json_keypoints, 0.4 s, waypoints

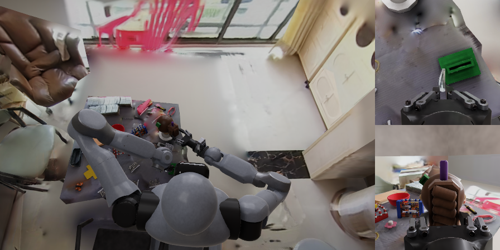R 521 122 122, 58 80 -17, 81 -59 0, 58. L 295 144 74, 16 2 -99, -28 -96 -6, 11. Camera -130 -1 1291, 52 3 -86, 8 -100 1
{"right": {"points": [451.5, 26.6, 143.0, 489.1, 145.2, 122.4, 552.3, 99.7, 122.4]}, "left": {"points": [276.6, 142.0, 192.2, 291.0, 129.1, 72.7, 299.5, 158.7, 74.6]}}

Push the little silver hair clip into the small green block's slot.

{"right": {"points": [451.3, 26.8, 143.2, 494.9, 141.2, 122.6, 546.3, 104.1, 122.6]}, "left": {"points": [339.0, 241.3, 236.3, 379.6, 238.0, 122.9, 377.2, 257.9, 123.3]}}
